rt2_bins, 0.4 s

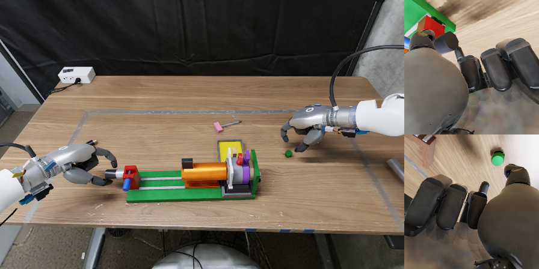R 542 -268 62, 0 0 -100, -89 -46 0, 36, tips -59 -142 228, -56 -187 227, -27 -140 130, -8 -146 121, 9 -152 116. L 413 285 83, 2 -42 -91, 100 4 0, 40, tips -62 147 219, -63 197 219, -28 152 127, -8 158 118, 9 162 111. Camera 64 4 642, 67 3 -74, 2 -100 -2

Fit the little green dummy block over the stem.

0 128 128 128 128 128 128 152 128 128 128 128 128 128 128 128 128 128 128 128 128 128 128 131 140 147 128 128 133 143 128 128 128 128 128 128 128 128 128 128 128 128 128 128 128
